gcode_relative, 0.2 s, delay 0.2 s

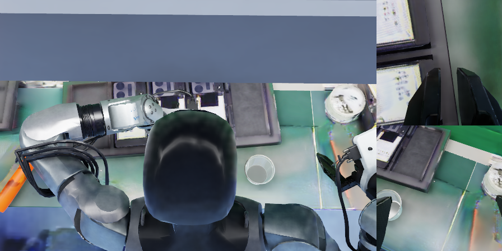R 171 -264 218, 71 37 -60, 45 -89 -2, 82. L 221 34 84, -2 -46 -89, -100 6 0, 12. Camera -97 8 1044, 34 1 -94, 4 -100 0

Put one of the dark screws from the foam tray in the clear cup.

T2 G91 G1 X2.8 Y10.3 Z-0.5 A0.1 B0.0 C-0.9 S13.0
